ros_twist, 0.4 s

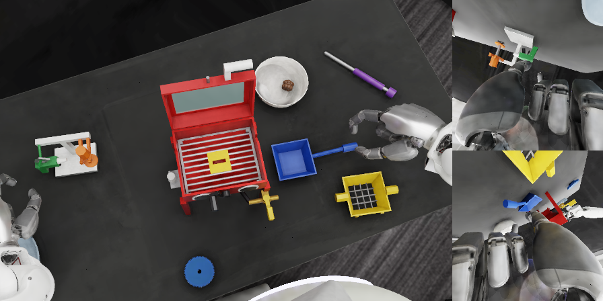R 411 -315 87, 17 59 -79, -97 23 -3, 29, tips -52 -75 198, -46 -110 197, -24 -75 100, -4 -78 94, 14 -85 84. L 560 356 100, 59 -30 -75, 67 70 26, 28, tips -46 79 197, -46 117 198, -22 76 100, -2 78 94, 15 87 84. Camera 225 53 964, 29 -11 -95, -37 -93 0

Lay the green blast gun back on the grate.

right_twist: {linear: {x: 0.000, y: 0.000, z: 0.000}, angular: {x: 0.00, y: 0.00, z: 0.00}}
right_gripper: {position: 0.031}
right_thumb: {thumb_x: 0.000, thumb_y: 0.000, thumb_z: 0.000}
right_index: {index_x: 0.000, index_y: 0.000, index_z: 0.000}
right_middle: {middle_x: 0.000, middle_y: 0.000, middle_z: 0.000}
right_ring: {ring_x: 0.000, ring_y: 0.000, ring_z: 0.000}
right_little: {little_x: 0.000, little_y: 0.000, little_z: 0.000}
left_twist: {linear: {x: 0.060, y: -0.047, z: -0.076}, angular: {x: -0.47, y: -0.03, z: 0.42}}
left_gripper: {position: 0.027}
left_thumb: {thumb_x: 0.000, thumb_y: 0.000, thumb_z: 0.000}
left_index: {index_x: 0.000, index_y: 0.000, index_z: 0.000}
left_middle: {middle_x: 0.000, middle_y: 0.000, middle_z: 0.000}
left_ring: {ring_x: 0.000, ring_y: 0.000, ring_z: 0.000}
left_little: {little_x: 0.000, little_y: 0.000, little_z: 0.000}
